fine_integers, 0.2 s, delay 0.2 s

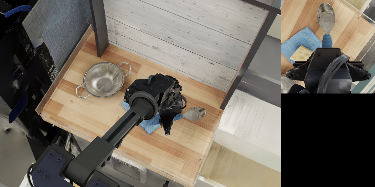R 277 -36 86, 4 -7 -100, -84 -55 1, 22. Camera 3 -117 853, 36 18 -92, 45 -90 0
27733,-3631,8600,27253,-14763,963,2186

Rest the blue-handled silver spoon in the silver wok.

30926,6431,8286,27020,-13180,3565,0
